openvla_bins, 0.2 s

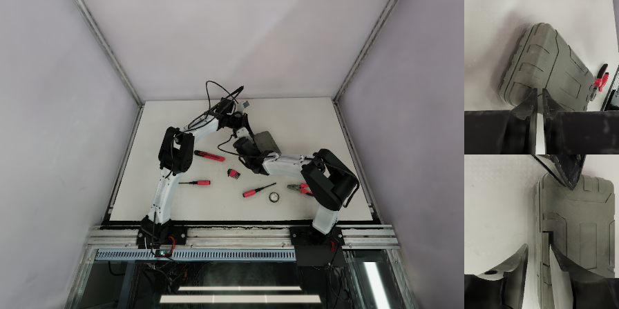R 90 -13 924, -2 -38 93, 87 -46 -17, 26. L 95 -96 964, 84 14 52, 53 1 -85, 5. Camera 851, -3 -51 -86

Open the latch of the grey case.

128 128 128 128 128 128 72 128 128 127 128 128 128 13
